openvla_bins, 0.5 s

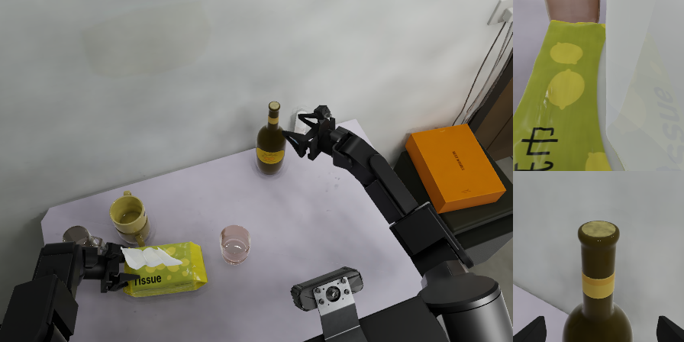R 95 -113 1204, -76 -42 49, 63 -65 43, 65. L -275 235 1152, 89 13 45, 15 83 -54, 45. Camera 1188, 2 -54 -84

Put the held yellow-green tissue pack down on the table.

123 126 133 127 128 127 168 128 129 131 128 128 128 18
